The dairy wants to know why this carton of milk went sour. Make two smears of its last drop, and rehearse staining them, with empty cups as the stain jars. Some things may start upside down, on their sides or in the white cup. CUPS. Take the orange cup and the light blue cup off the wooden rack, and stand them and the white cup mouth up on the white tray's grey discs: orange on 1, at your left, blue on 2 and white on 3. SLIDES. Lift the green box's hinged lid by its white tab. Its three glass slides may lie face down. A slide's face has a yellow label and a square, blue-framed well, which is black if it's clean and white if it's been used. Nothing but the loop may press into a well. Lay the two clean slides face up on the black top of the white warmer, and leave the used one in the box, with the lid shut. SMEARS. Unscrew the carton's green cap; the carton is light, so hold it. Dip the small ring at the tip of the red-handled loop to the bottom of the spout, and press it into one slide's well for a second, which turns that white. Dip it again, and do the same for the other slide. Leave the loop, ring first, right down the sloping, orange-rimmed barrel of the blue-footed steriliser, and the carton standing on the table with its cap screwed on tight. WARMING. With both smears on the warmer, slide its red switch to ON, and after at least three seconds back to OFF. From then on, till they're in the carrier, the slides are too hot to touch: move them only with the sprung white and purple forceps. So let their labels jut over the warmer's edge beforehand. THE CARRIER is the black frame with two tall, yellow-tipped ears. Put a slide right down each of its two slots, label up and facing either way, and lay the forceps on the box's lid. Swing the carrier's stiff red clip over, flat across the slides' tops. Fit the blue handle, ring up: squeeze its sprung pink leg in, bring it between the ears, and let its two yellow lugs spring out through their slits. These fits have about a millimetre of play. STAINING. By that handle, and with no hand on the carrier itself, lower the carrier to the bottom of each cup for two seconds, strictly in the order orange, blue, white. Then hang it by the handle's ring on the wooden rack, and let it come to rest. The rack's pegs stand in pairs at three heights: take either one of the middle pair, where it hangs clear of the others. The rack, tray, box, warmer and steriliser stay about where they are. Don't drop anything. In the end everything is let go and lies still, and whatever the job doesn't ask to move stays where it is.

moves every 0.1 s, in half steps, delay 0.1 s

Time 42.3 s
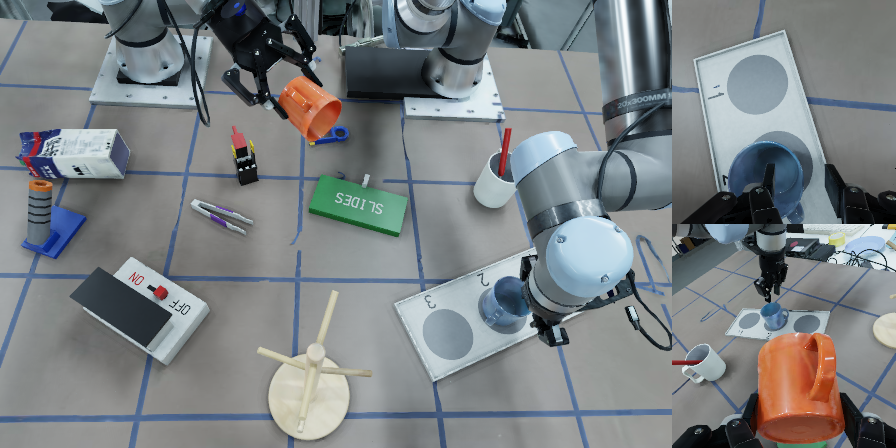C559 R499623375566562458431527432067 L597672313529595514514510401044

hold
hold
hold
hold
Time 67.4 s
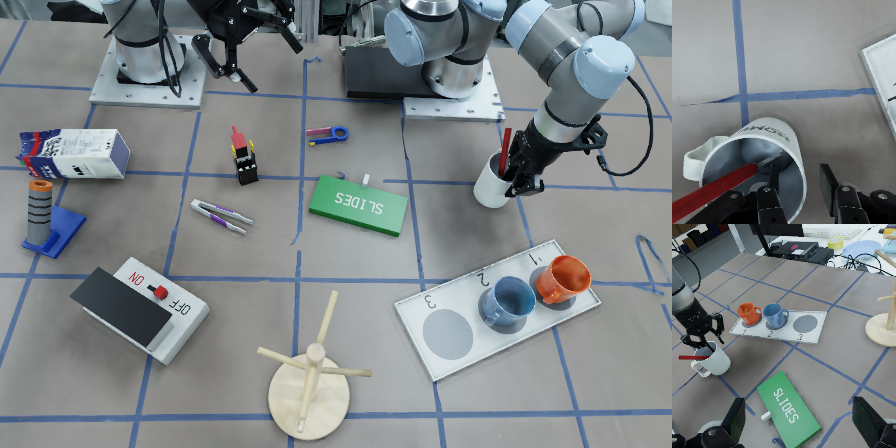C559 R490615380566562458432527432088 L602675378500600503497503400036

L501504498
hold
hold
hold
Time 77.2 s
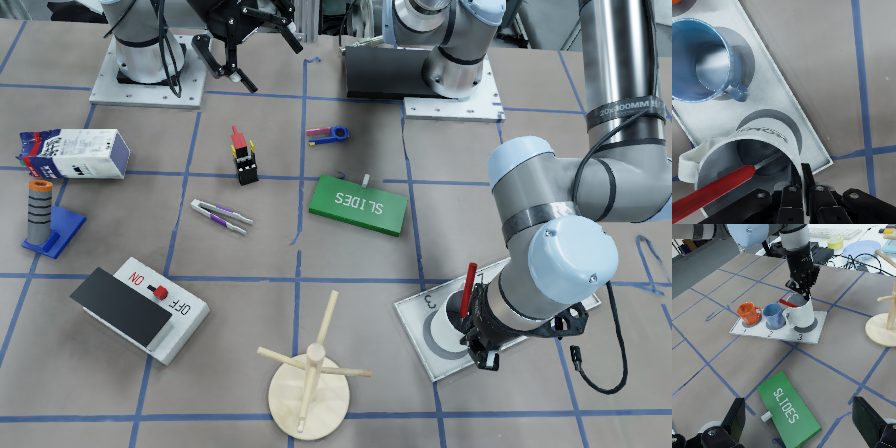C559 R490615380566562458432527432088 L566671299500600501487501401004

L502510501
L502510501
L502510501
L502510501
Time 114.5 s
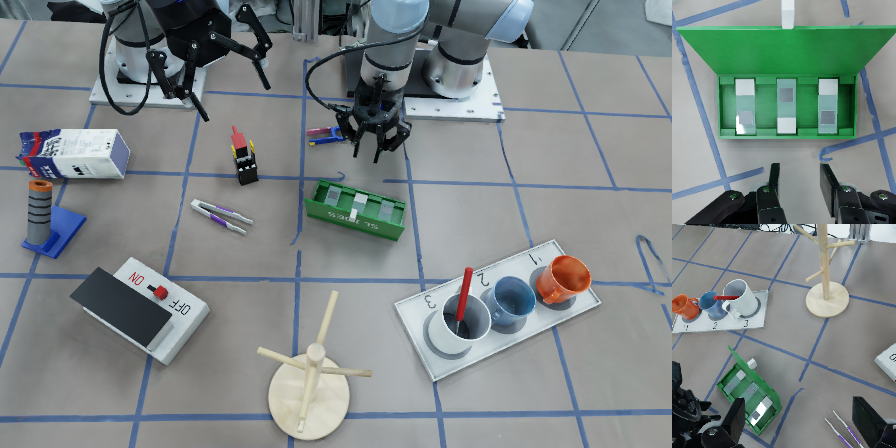C559 R477613360543582462414525456088 L529667387498600493404500527036

L502504507
L503504503
L501502503
hold
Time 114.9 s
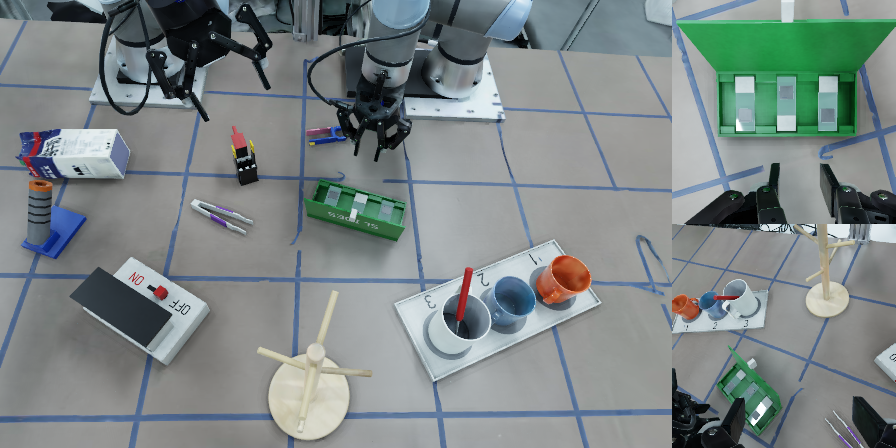C559 R477613360543582462414525456088 L529668388498600491404500527036

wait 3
L512516470503500499500
L539552406510500497500
L572596346515500495500
L582610330517500494500
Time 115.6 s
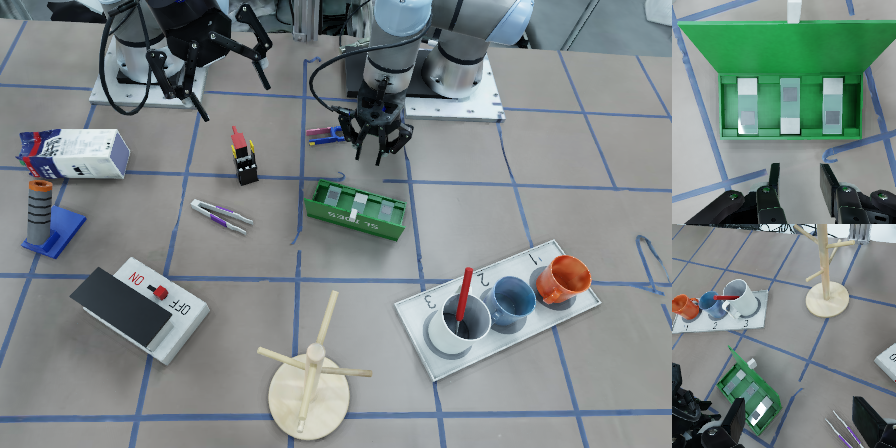C559 R477613360543582462414525456088 L531670385498600493404500527036

L569592364514500497500
L549564410510500497500
L529536449
L515518474
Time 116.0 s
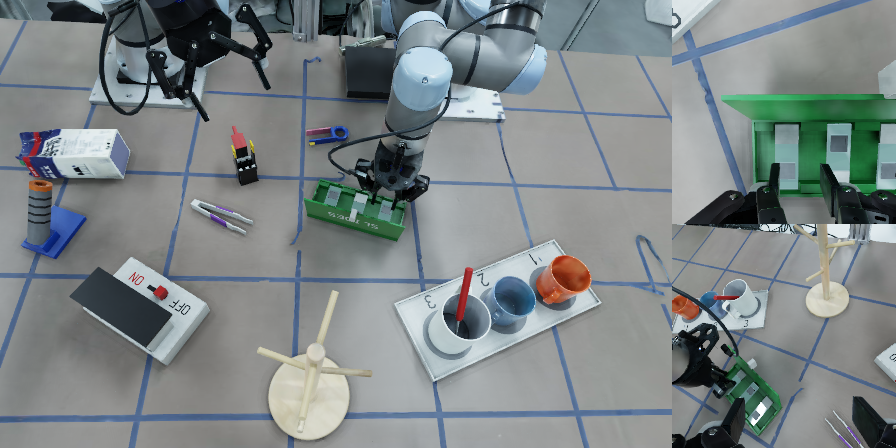C559 R477613360543582462414525456088 L539681368500600499404500527036

L508508486
L503504493
L501500496
hold
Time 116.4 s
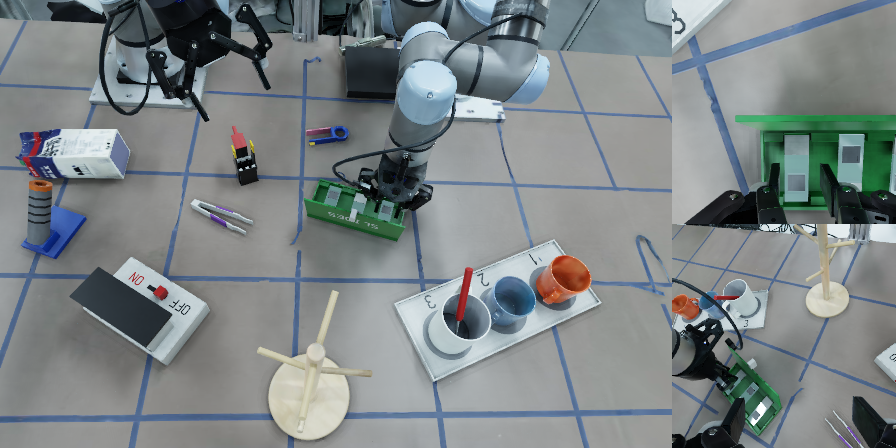C559 R477613360543582462414525456088 L540683366500600500404500527036

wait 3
L499508502
L499516502
L499524502
L499530502
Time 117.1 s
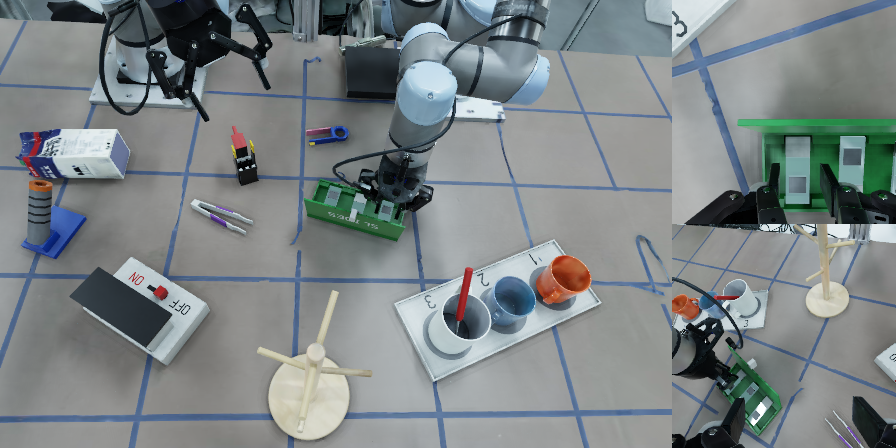C559 R477613360543582462414525456088 L540683365500600500404500527036

L499530502
L499530502
L499528502
L501522503
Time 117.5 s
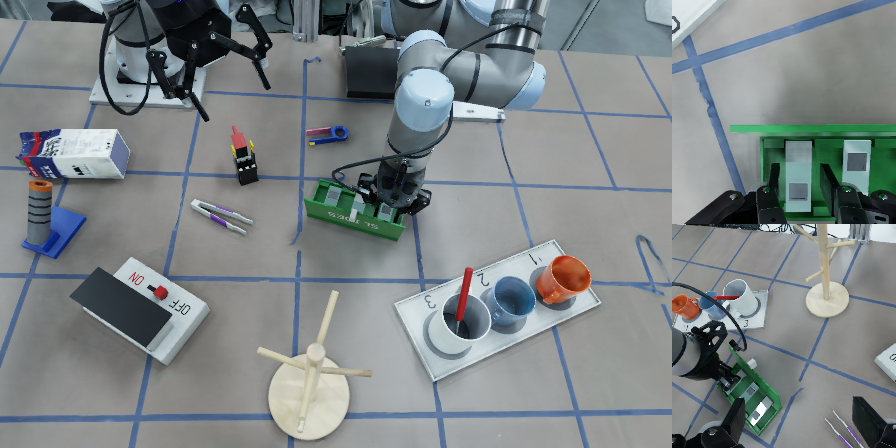C559 R477613360543582462414525456088 L540686365500600500404500527036

L500520504
L500520504
L500518504
L499518502
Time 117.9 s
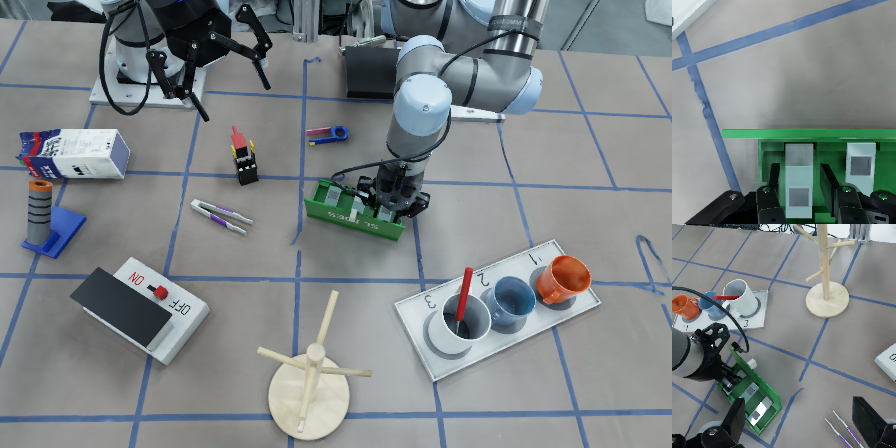C559 R477613360543582462414525456088 L540689365500600500404500527036

L499516502
L499516502
L499514502
L501514503
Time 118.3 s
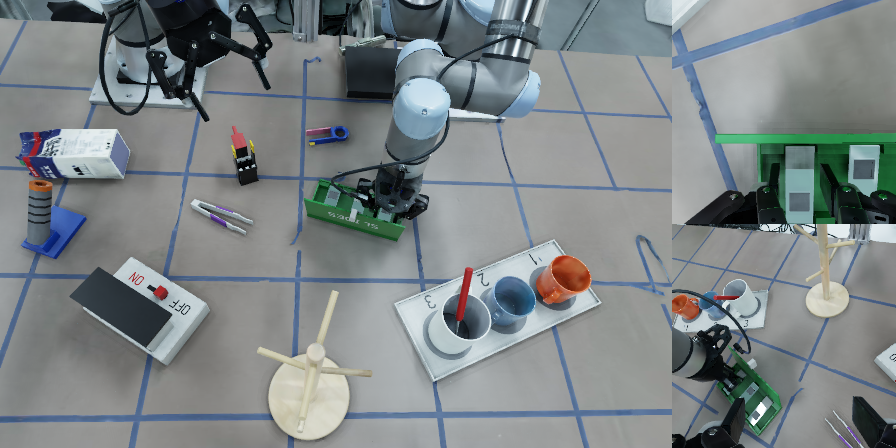C559 R477613360543582462414525456088 L540690365500600500404500527036

L501514503
L500512504
L501512503
L501512503
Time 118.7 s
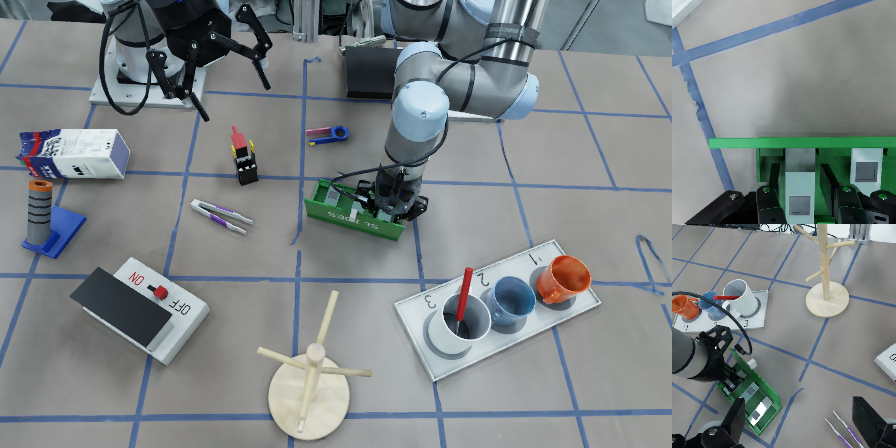C559 R477613360543582462414525456088 L540691365500600500404500527036

L499512502
L499512502
L499512502
L501512503
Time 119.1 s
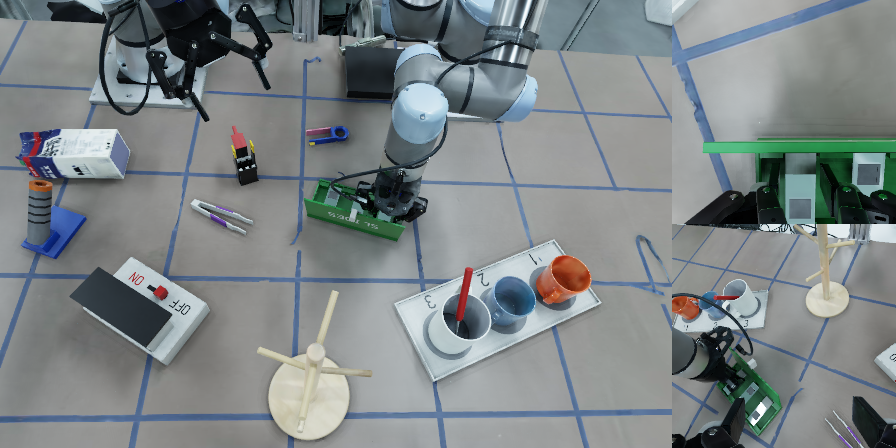C559 R477613360543582462414525456088 L540692365500600500404500527036

L500512504
L500510504
L500506504
L501504503
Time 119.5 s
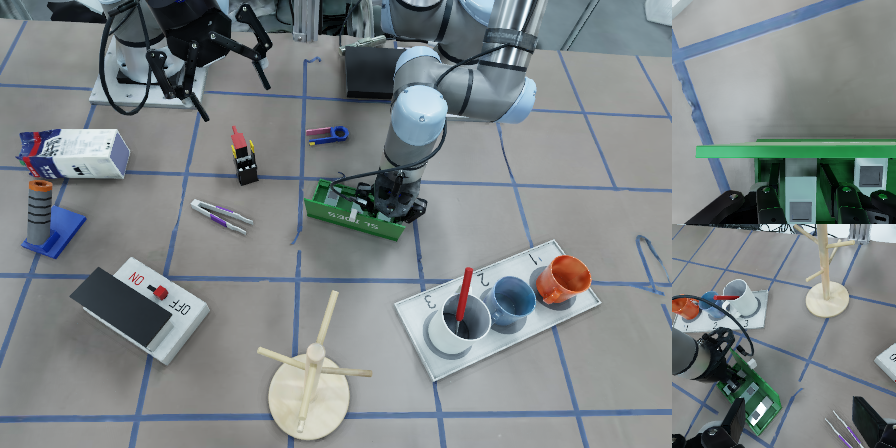C559 R477613360543582462414525456088 L540693365500600500404500527036

L499504502
hold
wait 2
L500500500500502500464
L500500500500502500464
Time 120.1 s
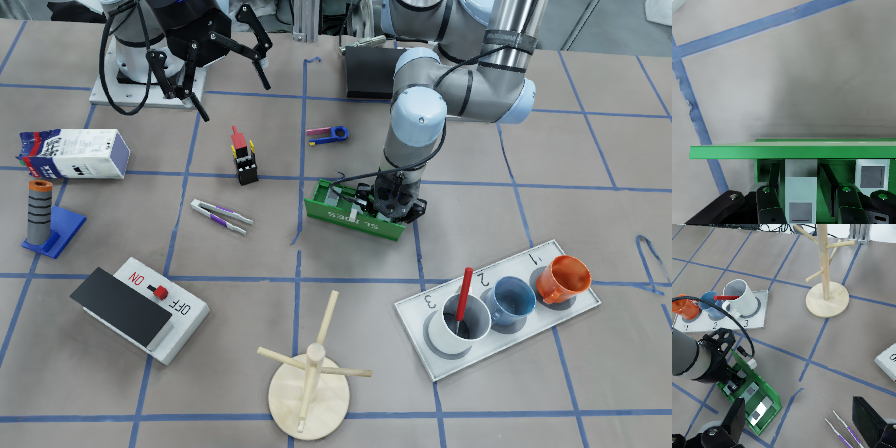C559 R477613360543582462414525456088 L540694366500600500404500527036

L500498500500502500464
hold
L500500500500500500474
L500500500500500500475
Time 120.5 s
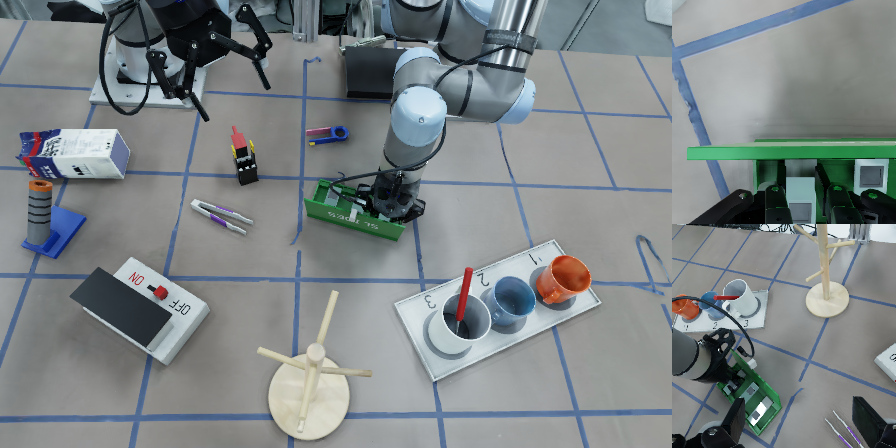C559 R477613360543582462414525456088 L540694366500600500404500528026

L501500498500500500475
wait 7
L500488500
L500476500
L500466500
L498456499
L498452499
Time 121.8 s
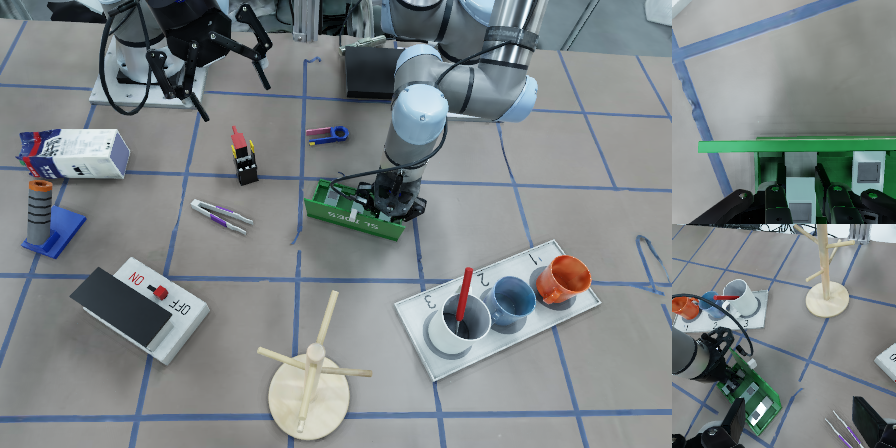C559 R477613360543582462414525456088 L540691366500600500404500528026

L498456499
L500468500
L500478500
L500488500
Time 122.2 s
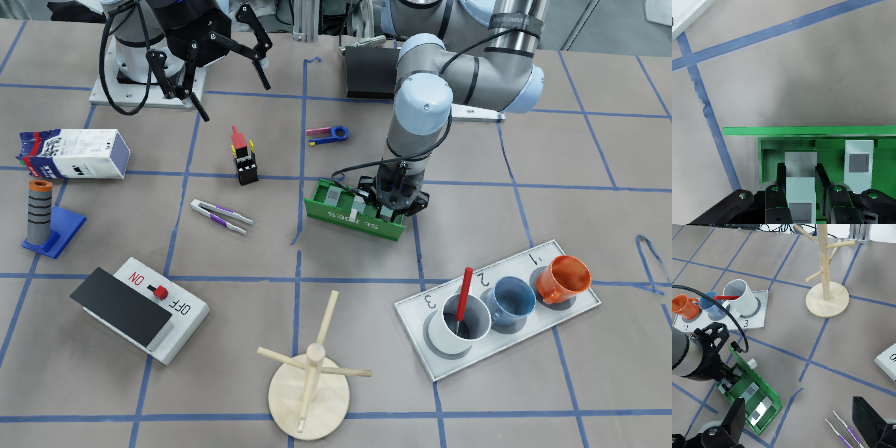C559 R477613360543582462414525456088 L540687366500600500404500528026

L500492500
L498496499
hold
hold
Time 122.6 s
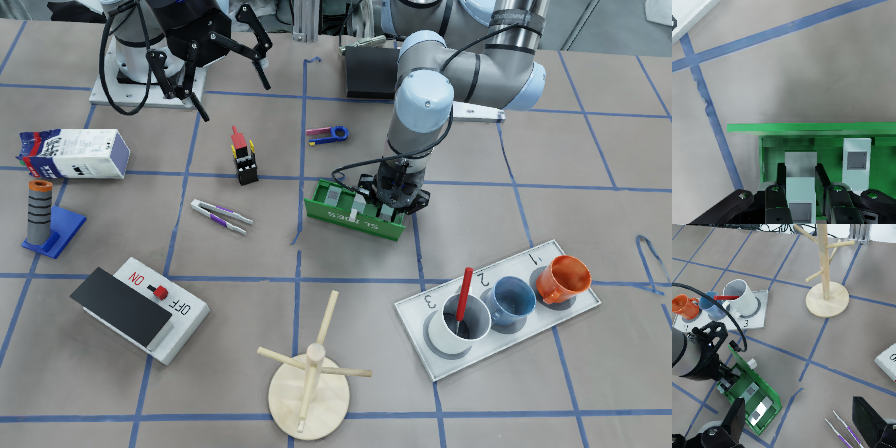C559 R477613360543582462414525456088 L540686366500600500404500528026

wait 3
R488498487505504504500
R462492461516514515500
R435486440524526527500
R427484435527528530500
R441486449520522525500
R461490467515514517500
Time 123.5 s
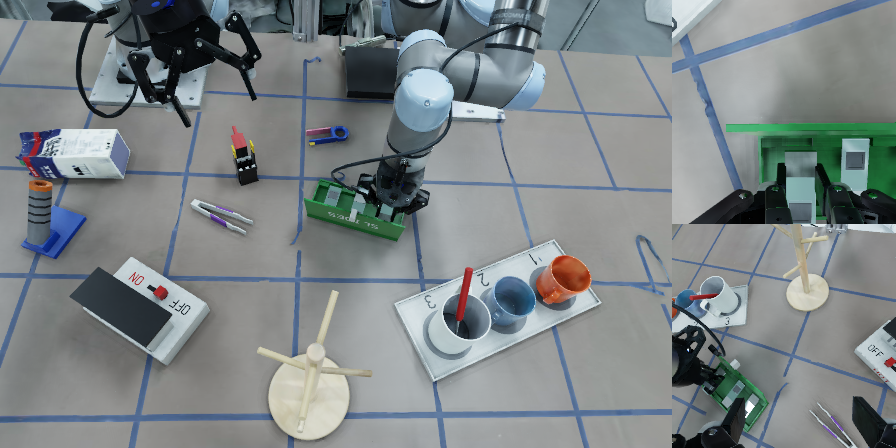C559 R470612354531589466408520466088 L540686366500600500404500528026

R479494483507508509500
R490498492505504504500
R495498496
hold
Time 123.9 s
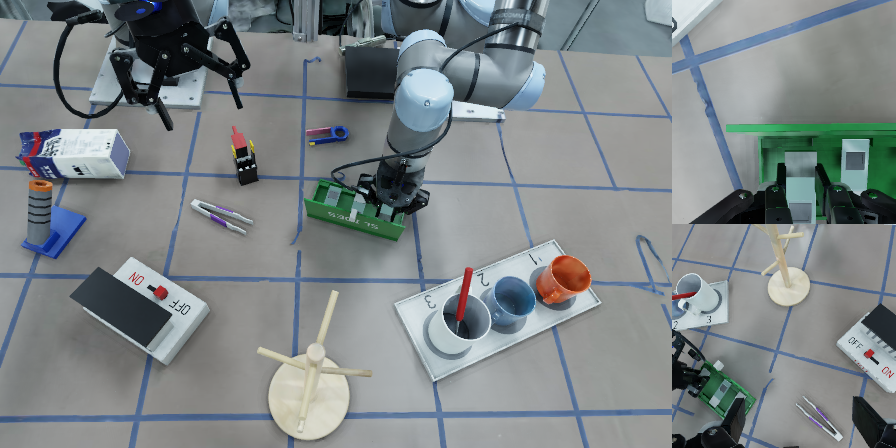C559 R467611352527591468406517470088 L540686366500600500404500528026

hold
hold
hold
hold
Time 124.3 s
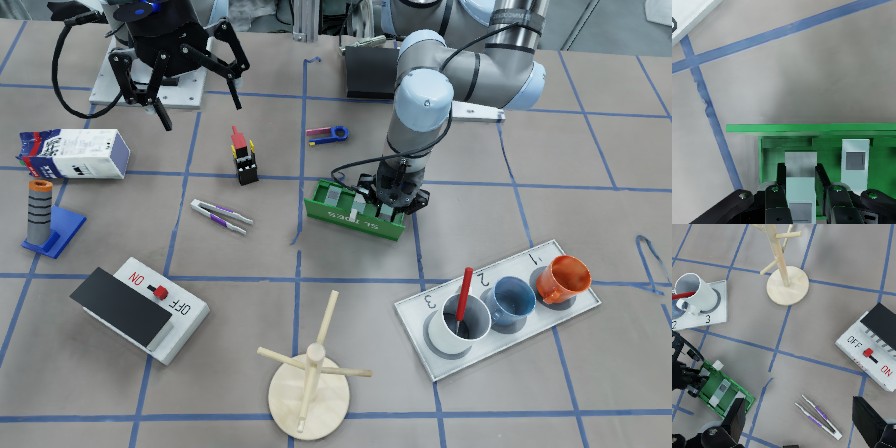C559 R467611351527591469406517470088 L540686366500600500404500528026

hold
L499500502
L497502507506498502490
L490504513511496504490
L483506521519492507490
L476506529526490510490
L468506537535486514490
L462502547543482517490
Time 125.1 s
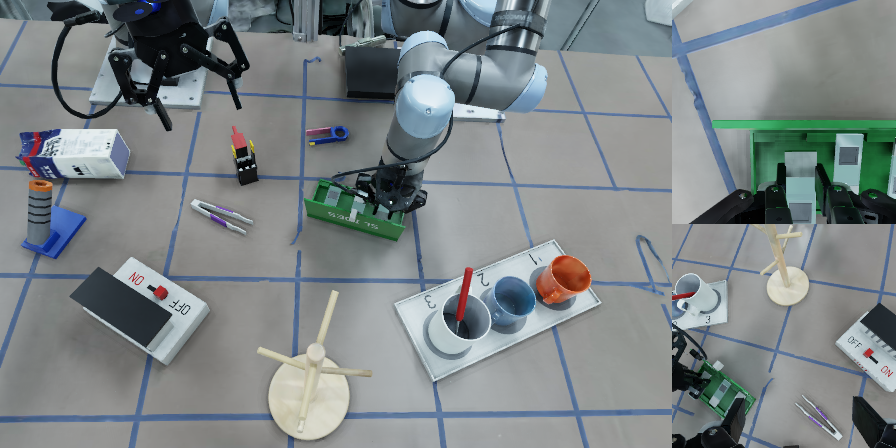C559 R467611351527591468406517470088 L539687368498600507403496526026

L455494555551478518490
L450484562557472518490
L444472566563468521490
L439458568567464520490
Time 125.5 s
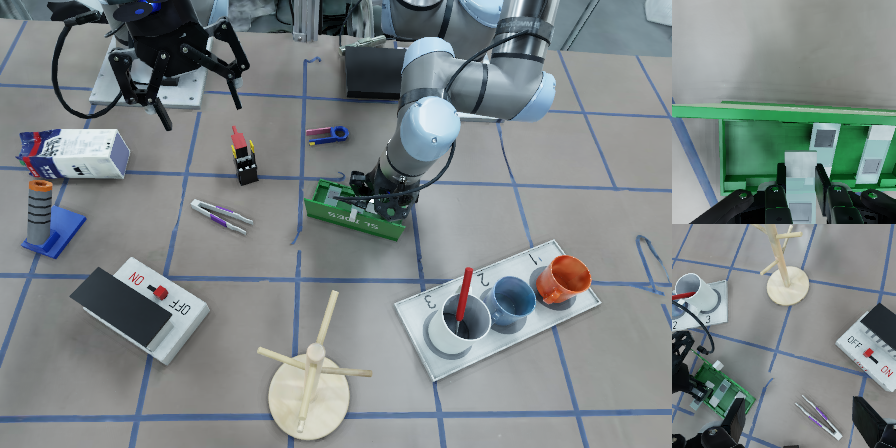C559 R467611351527591468406517470088 L533686375488595529402483513026

L434444569572460520490
L431428565577458518490
L429410560580454516490
L426394552583452513490
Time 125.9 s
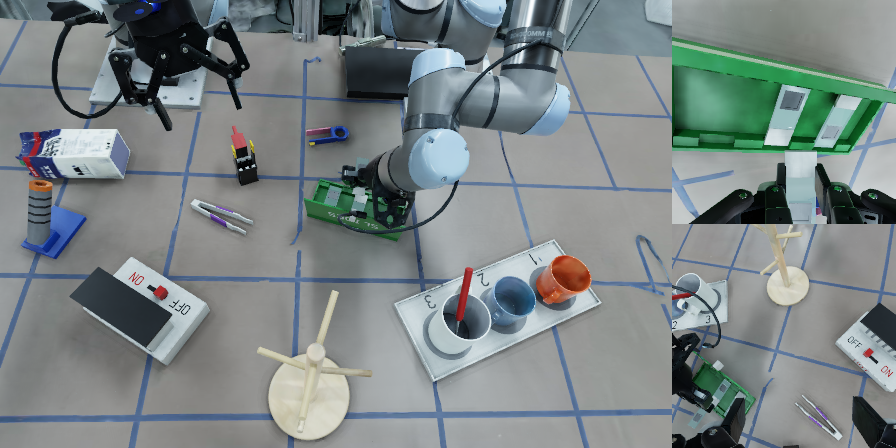C559 R467611351527591468406517470088 L526681383476583550403475494026

L426380542585450512490
L424368528587448509490
L426358514588446507490
L429352500587446504490
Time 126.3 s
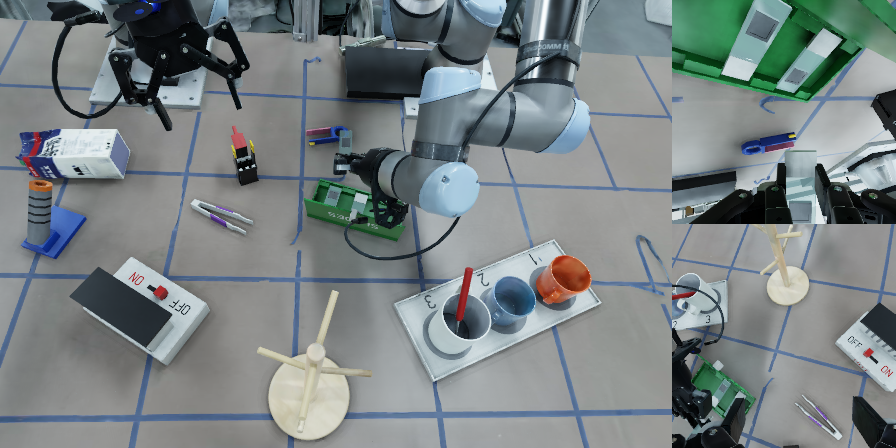C559 R467611351527591468406517470088 L516665389457557570410479462026

L432350486585448501490
L436352472584448499490
L440356461581452496490
L444364452578454494490
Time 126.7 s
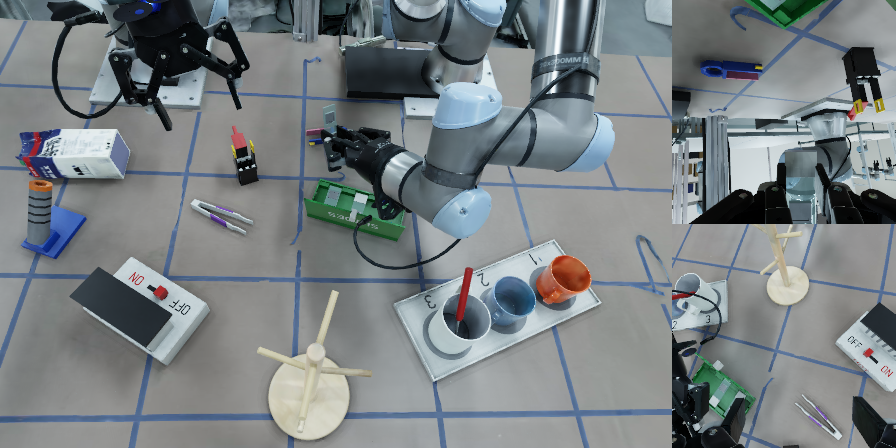C559 R467611351527591468406517470088 L509650388443534575419493441026

L451374444573458494490
L456386442568460492490
L463400440561464492490
L469414443552470493490
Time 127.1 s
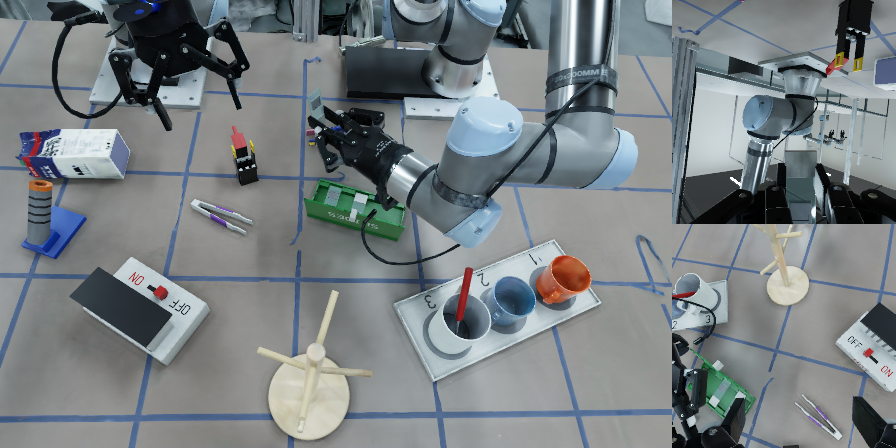C559 R467611351527591468406517470088 L503634382430512570431515429026

L475428449546474492490
L480444458536480495490
L486460469526486495490
L491474479516490498490
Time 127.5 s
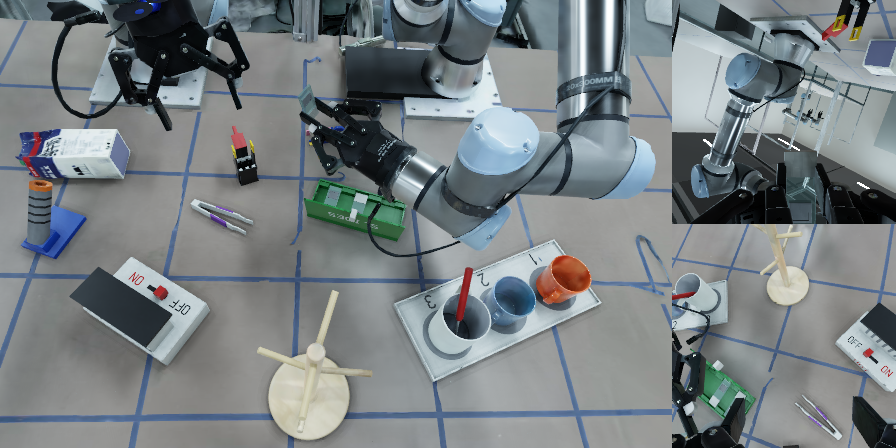C559 R467611351527591468406517470088 L499625376423501563440532426026

L494486487510494497490
L497492492504498500490
L500496496
hold
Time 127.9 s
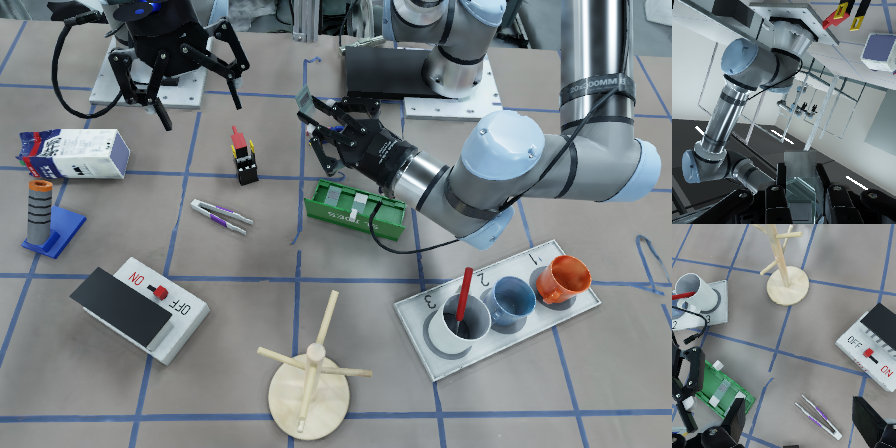C559 R467611351527591468406517470088 L499623374421499561443536426026

hold
hold
hold
hold
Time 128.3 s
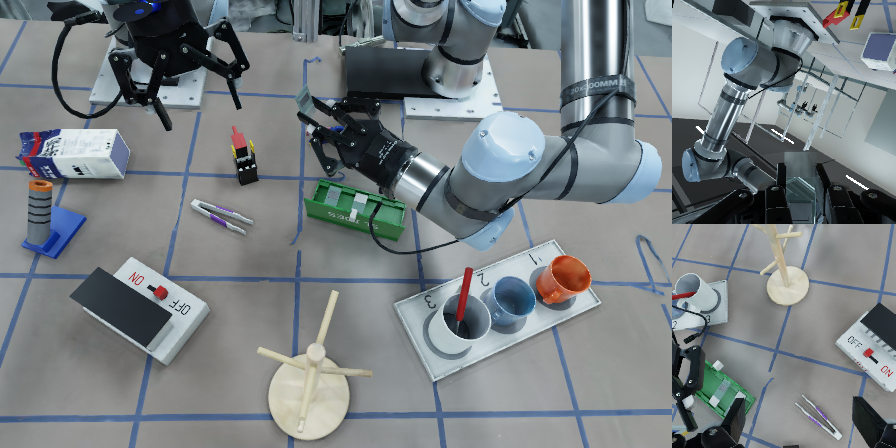C559 R467611351527591468406517470088 L499623374421498561443536426026

R506502502499498497500
R516506508495494490500
R534512518489486479500
R550516531483478467500
R566514545474470457500
R577508561467464448500
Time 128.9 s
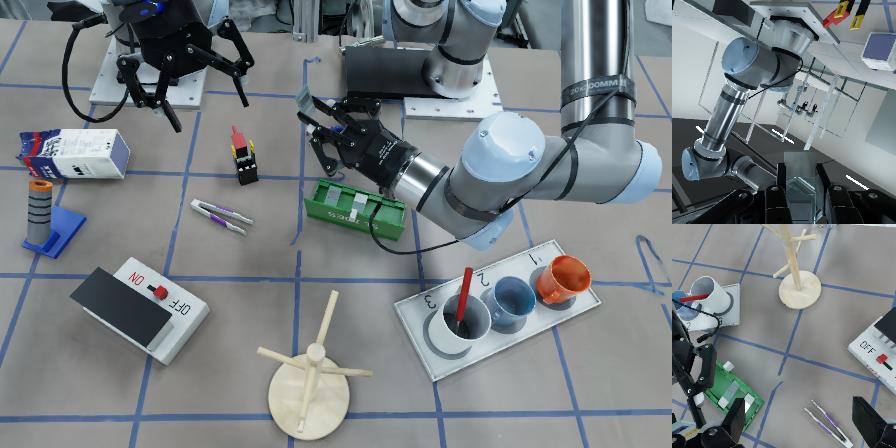C559 R472612354537586466410524463088 L499623374421498561443536426026

R584500576459458445500
R582492591454456443500
R579486600450456446500
R569482603453460451500
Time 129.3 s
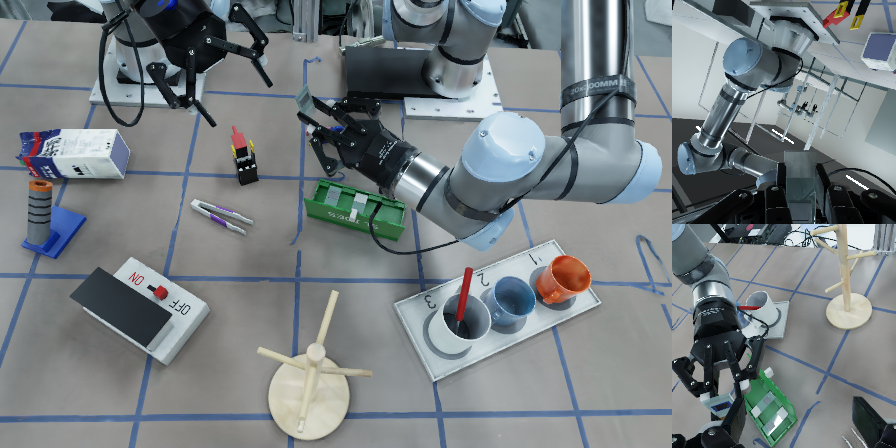C559 R482612362562568462425536444088 L499623374421498561443536426026

R555482595456466459500
R541484576467474470500
R526490553478482480500
R515494534487490489500
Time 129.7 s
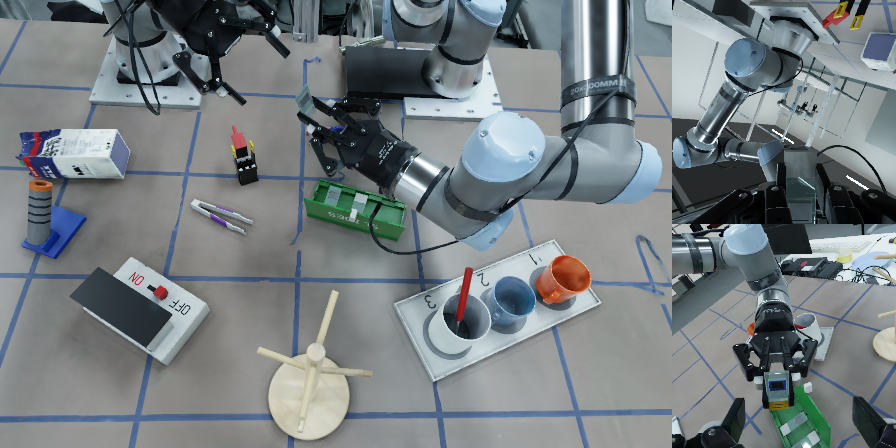C559 R488610372576552461439536430088 L499623374421498561443536426026

R508498518494494493500
R503498510
R500500504
hold
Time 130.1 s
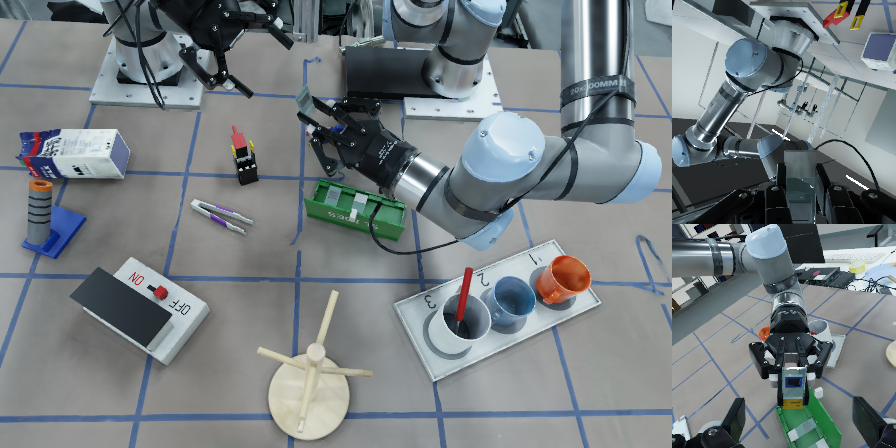C559 R489610375579548461443536426088 L499623374421498561443536426026

hold
hold
hold
hold
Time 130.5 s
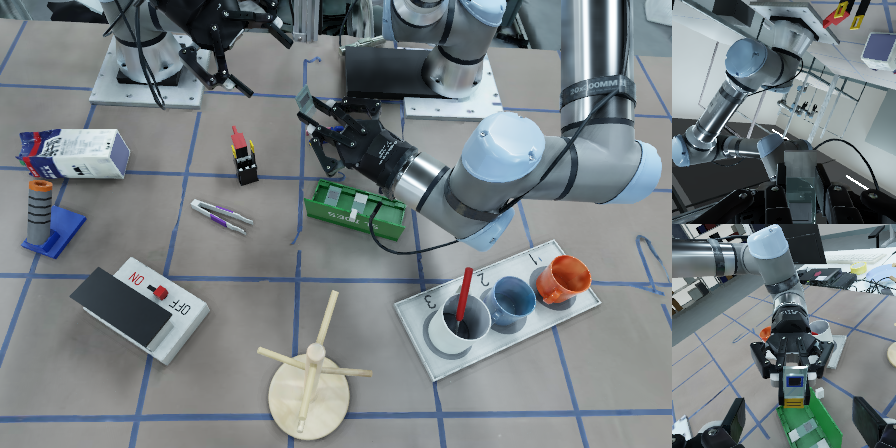C559 R489610375579547462443536426088 L499623374421498561443536426026

hold
R508504497500500500460
R514508493500500500460
R521510489500500500460
R524512488
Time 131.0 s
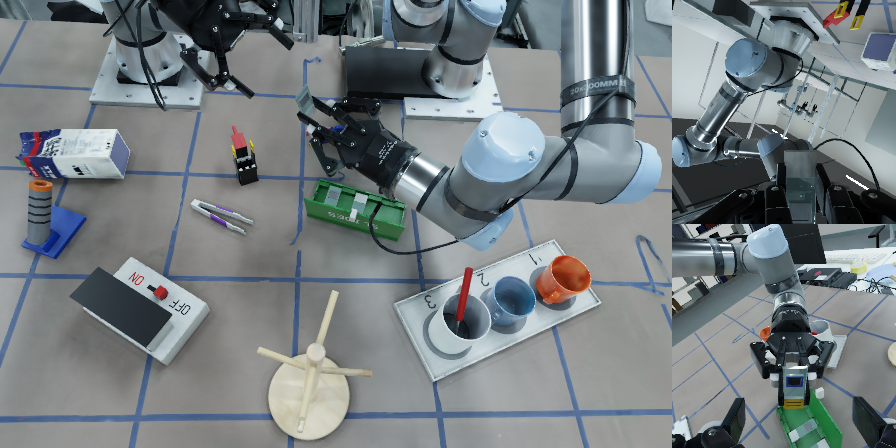C559 R490610375579547462443536426082 L499623374421498561443536426026

R524512488502500501468
R522510487501500503484
R520508488
R517506490
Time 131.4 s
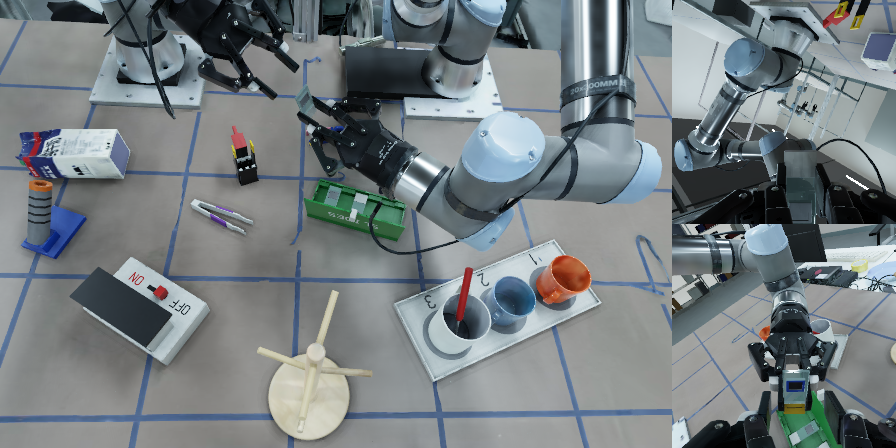C559 R492612374579548462443536426047 L499623374421498561443536426026

R514504491
R514504493
R514504493
R513504494
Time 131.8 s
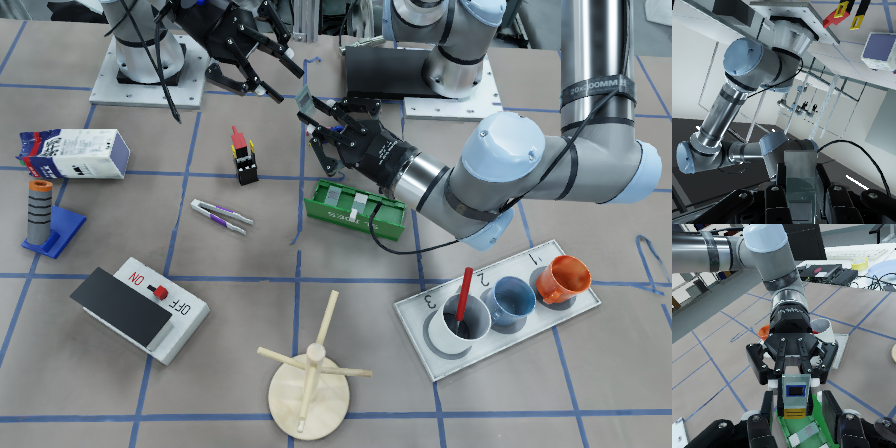C559 R494613373579548462443536426044 L499623374421498561443536426026

R511504494
R511504494
R509504493
R509502495
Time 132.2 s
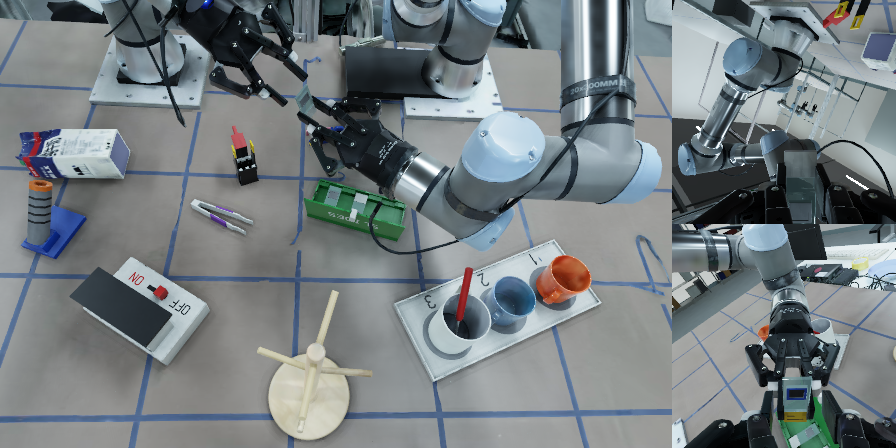C559 R495614372579549462443536426044 L499623374421498561443536426026

R509502495
R509502495
R509502495
R509502495
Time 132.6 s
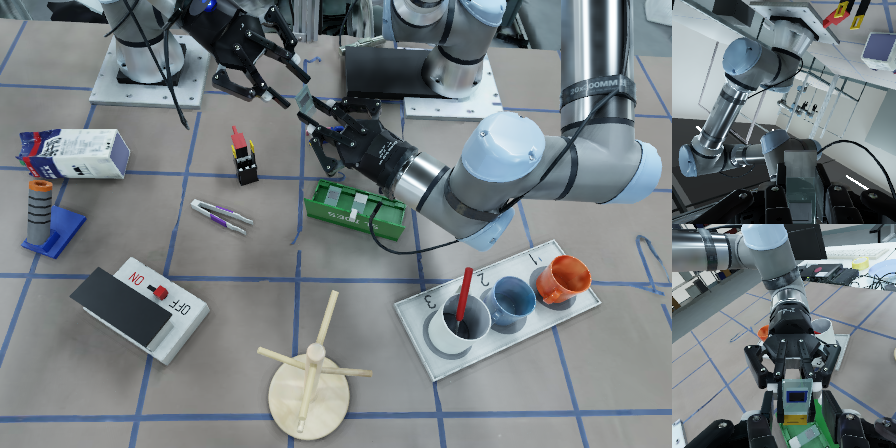C559 R496614371579549462443536426044 L499623374421498561443536426026

R508502497
R508502497
R506502496
R506502496
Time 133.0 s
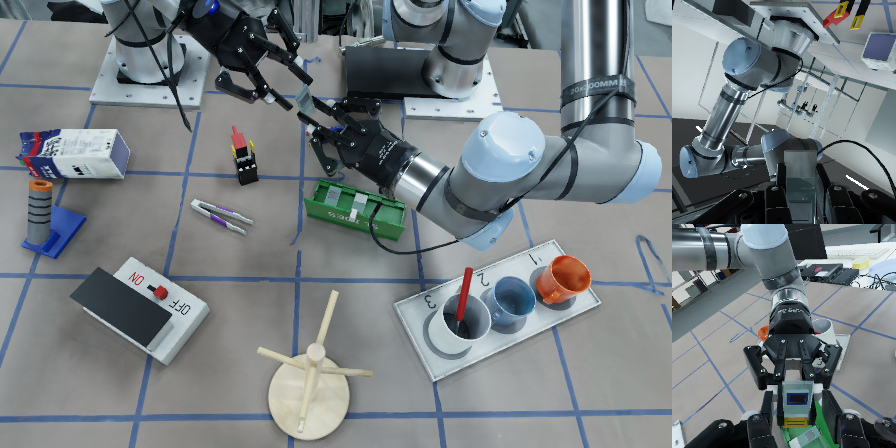C559 R497615371579549462443536426044 L499623374421498561443536426026

R507502494
R506500496
R506500496
R503498497
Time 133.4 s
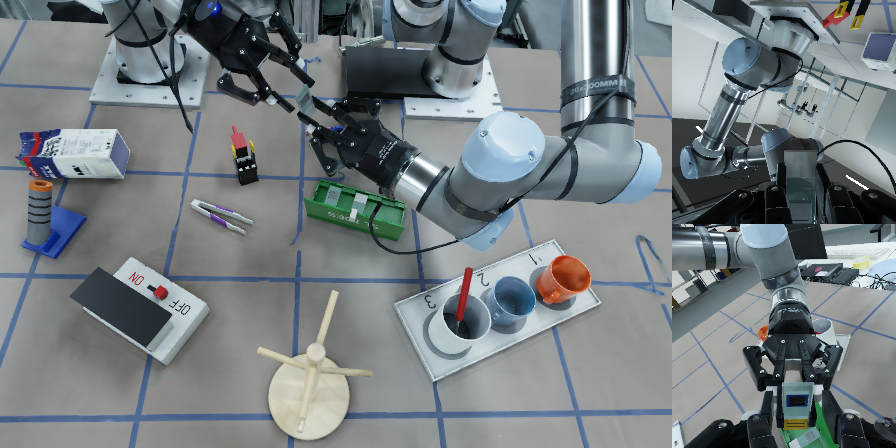C559 R498615371579549462443536426044 L499623374421498561443536426026

hold
hold
hold
R501498498500500500460
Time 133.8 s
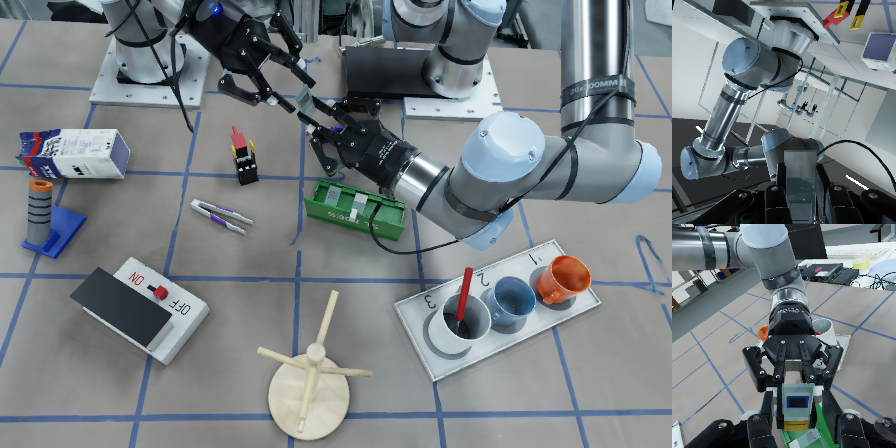C559 R498615371579549462443536426044 L499623374421498561443536426026

R501498498500500500460
R500498500500500500460
hold
R500500500501500498468
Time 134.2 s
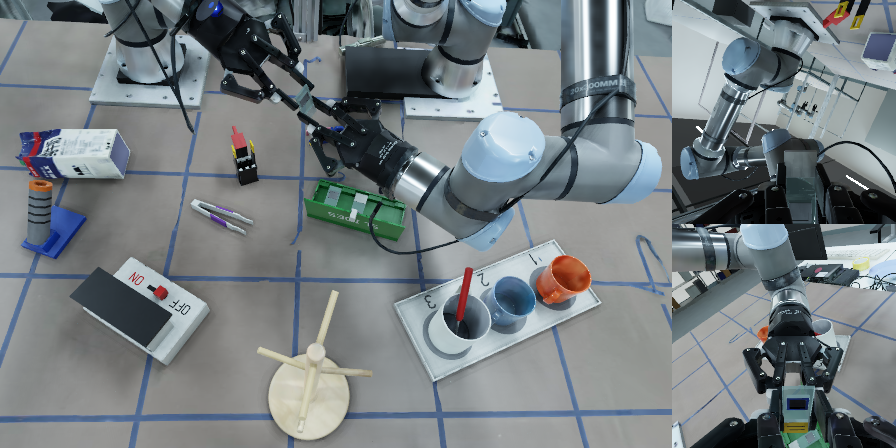C559 R498615370579548462443536426029 L499623374421498561443536426026

R500502500500500500475
R500502500500500500475
R499502502500500500475
R499500502 L499500502500500500519
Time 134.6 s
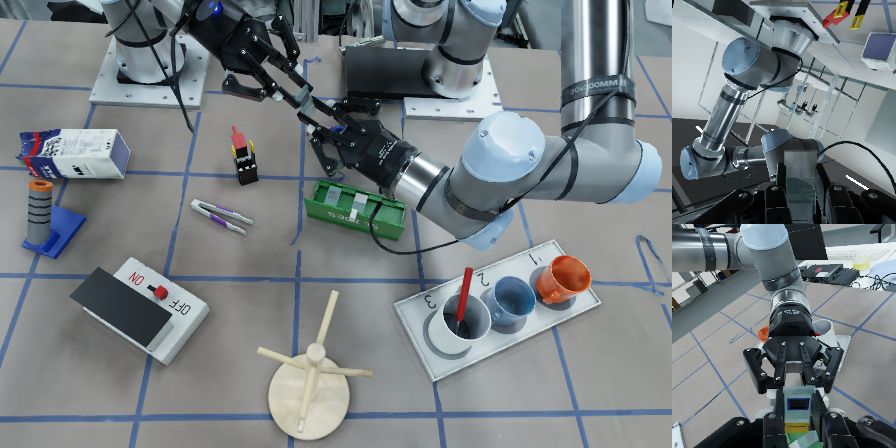C559 R498615370579548462443536426025 L499623374421498561443536426026

L499500502500500500519
L500500500500500500519
L500500500500500500519
L500500500500500500517
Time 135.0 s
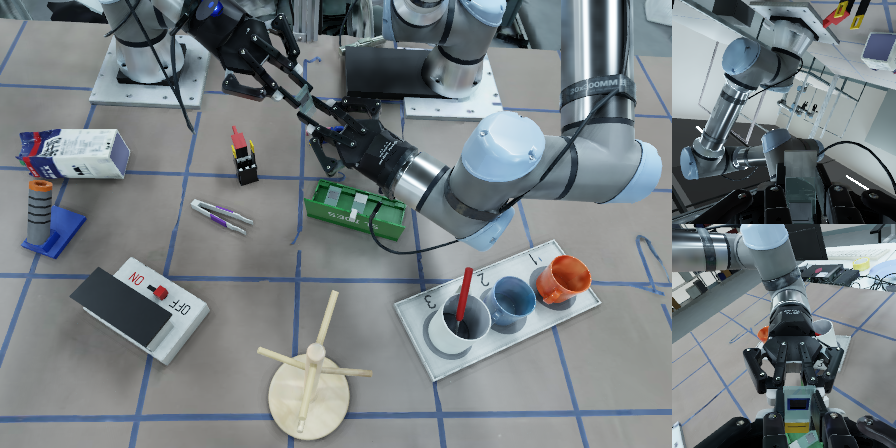C559 R498615370579548462443536426025 L499623374421498561443536426043

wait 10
L506500496
L512500492
L516500487
L519500484
